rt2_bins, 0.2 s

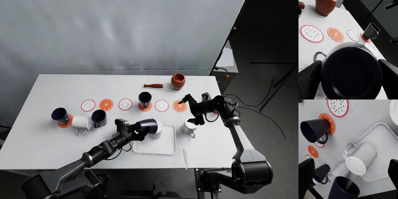R 298 -182 231, 32 46 -82, -72 -45 -53, 99. L 233 46 197, 60 -74 -29, -52 -64 57, 72. Camera -94 26 952, 55 -2 -84, -4 -100 0

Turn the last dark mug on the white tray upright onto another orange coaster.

0 112 160 145 158 140 124 1 131 128 134 103 122 129 177
